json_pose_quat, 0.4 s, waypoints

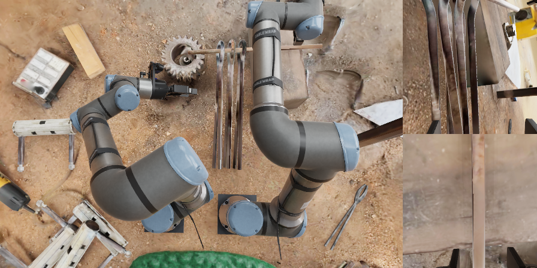R 684 -351 256, -1 -18 -98, 100 -3 0, 49. L 463 47 206, 9 -90 -42, -20 -43 88, 82. Camera 77 -3 1245, 21 1 -98, 3 -100 0
{"right": {"position": [0.684, -0.351, 0.256], "rotation": [0.063, 0.713, 0.695, -0.067], "gripper": 0.049}, "left": {"position": [0.463, 0.047, 0.206], "rotation": [0.529, 0.841, -0.062, 0.093], "gripper": 0.082}}

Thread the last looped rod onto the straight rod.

{"right": {"position": [0.684, -0.343, 0.296], "rotation": [0.064, 0.713, 0.695, -0.066], "gripper": 0.050}, "left": {"rotation": [0.528, 0.841, -0.063, 0.094]}}
